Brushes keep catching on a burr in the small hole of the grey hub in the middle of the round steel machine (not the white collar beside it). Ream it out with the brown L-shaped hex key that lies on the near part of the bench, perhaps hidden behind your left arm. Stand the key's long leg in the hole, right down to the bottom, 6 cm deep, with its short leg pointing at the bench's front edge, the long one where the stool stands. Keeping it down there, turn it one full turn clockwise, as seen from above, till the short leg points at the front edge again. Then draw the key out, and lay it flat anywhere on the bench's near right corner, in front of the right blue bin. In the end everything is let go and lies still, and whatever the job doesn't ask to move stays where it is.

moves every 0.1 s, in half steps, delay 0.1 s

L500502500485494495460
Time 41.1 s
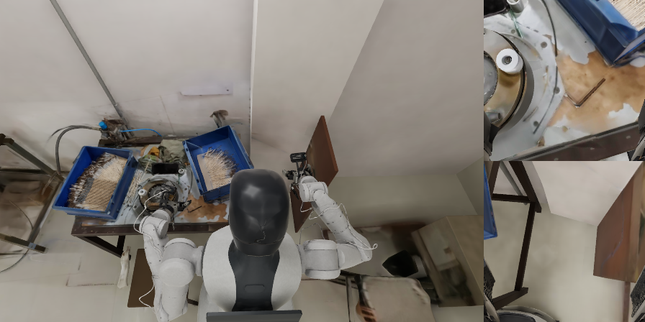C558 R570775409488560579599500516120e622776309 L424799381521558579597499475114e430788262

L500502500469488490460
L504492506469490490460
L503492508469490490460e422488554
L501494507469488490460e411476554
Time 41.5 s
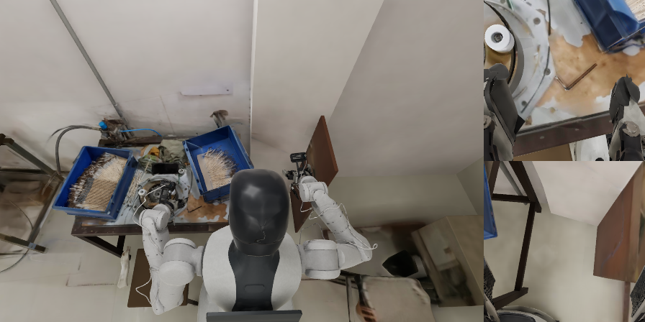C558 R570775409488560579599500516120e622776309 L424800381520572566598486485061e422787270

L498498504467490491467
L500498504467490491482
L499496506467488491493e377414547
L495502502466488493500e388402547
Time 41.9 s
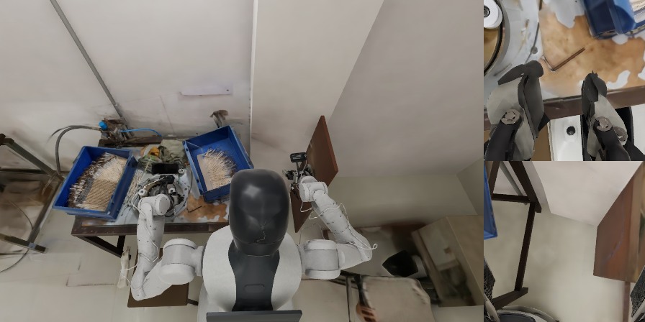C558 R570775409488560579599500516120e622776309 L425800381523586545597474501028e401776282

L492502503466488493500
L495502502466488493500
L494498504467488491500e445414558
L494500504466488493500e453414558
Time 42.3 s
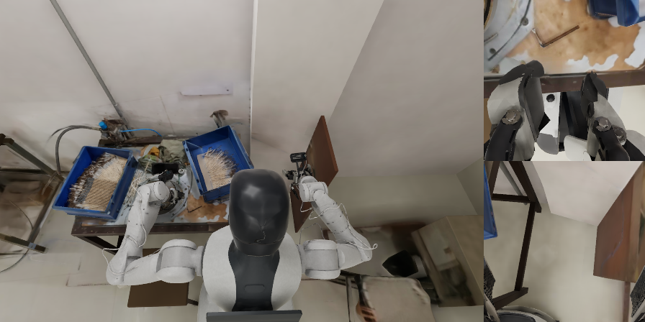C558 R570775409488560579599500516120e622776309 L426800380527593524593469517028e387759293

L489500506466488493500
L493498506467488491500
L495496506467486491500
L493498506466484493500
